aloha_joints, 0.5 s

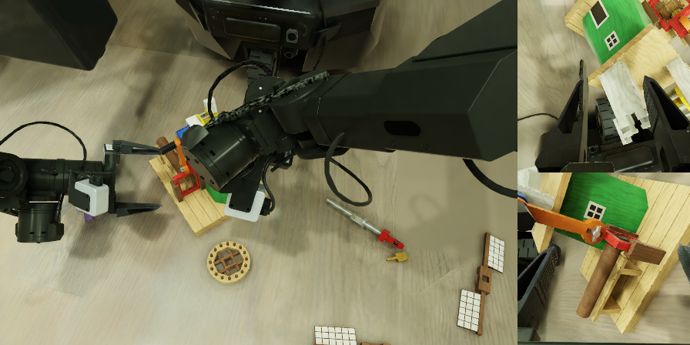R joints 14 112 -83 21 47 -67, 214 -103 110, -44 82 -37, 62 -2 -78, 97. L joints -55 97 -58 0 30 -34, 190 61 194, -29 -24 -93, 10 -97 22, 41. Camera 516 163 642, -56 -14 -82, -25 97 0
[-0.952, 1.695, -1.021, 0.007, 0.528, -0.591, 0.41, 0.247, 1.952, -1.444, 0.363, 0.827, -1.172, 0.96]

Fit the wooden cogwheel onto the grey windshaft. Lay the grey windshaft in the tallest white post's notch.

[-0.825, 1.638, -0.916, -0.081, 0.406, -0.620, 0.42, 0.293, 1.958, -1.463, 0.261, 0.771, -1.174, 0.97]
